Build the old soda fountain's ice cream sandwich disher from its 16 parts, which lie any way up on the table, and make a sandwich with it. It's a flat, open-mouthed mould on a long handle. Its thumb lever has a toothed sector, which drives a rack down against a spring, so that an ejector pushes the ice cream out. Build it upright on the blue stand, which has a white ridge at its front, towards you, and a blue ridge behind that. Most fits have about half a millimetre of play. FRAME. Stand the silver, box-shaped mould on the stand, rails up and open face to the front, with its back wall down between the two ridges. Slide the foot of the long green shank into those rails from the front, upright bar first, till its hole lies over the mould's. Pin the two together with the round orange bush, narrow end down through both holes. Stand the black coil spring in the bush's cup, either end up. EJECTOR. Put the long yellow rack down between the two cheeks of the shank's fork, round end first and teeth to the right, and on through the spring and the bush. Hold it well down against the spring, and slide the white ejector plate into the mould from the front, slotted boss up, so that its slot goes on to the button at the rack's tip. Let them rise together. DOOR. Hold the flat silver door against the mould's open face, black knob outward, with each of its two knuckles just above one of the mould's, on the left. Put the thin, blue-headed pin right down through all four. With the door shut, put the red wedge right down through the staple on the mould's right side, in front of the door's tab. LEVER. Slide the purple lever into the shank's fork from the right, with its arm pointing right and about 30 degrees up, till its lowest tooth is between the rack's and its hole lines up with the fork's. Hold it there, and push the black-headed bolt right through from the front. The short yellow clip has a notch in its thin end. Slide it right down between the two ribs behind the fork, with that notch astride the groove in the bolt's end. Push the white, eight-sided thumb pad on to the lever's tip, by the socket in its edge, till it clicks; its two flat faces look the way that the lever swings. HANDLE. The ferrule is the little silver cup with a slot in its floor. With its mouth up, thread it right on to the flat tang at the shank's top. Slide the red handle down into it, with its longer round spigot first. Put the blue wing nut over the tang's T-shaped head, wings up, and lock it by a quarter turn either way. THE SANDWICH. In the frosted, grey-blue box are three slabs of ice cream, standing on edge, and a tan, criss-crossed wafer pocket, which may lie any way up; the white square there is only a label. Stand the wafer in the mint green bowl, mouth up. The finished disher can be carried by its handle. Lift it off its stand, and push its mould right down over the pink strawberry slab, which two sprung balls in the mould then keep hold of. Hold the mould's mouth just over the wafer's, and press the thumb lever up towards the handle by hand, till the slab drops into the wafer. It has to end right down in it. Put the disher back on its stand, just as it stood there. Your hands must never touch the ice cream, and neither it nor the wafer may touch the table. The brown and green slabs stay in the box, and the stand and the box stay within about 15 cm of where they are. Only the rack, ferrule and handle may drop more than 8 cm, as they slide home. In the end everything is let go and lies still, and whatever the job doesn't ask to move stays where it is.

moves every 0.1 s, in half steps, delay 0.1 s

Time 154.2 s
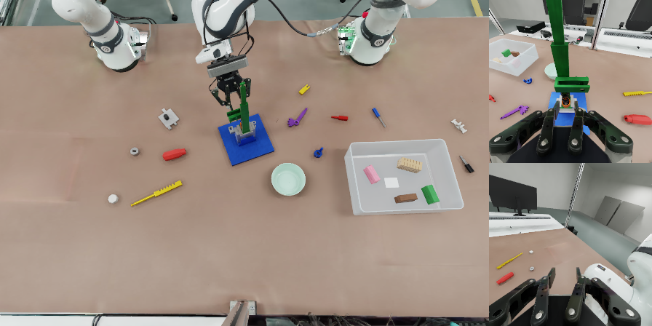C569 R380647430432558456431468564046e319593470 L485717377526569433407499462033e568608443

R496520354561542452500 L510502503
R536550340545534455500 L508500502
R557566332533530459500 L504498500
R572580334525526466500e609450460 L503498499
R578588335518522469500e627448454
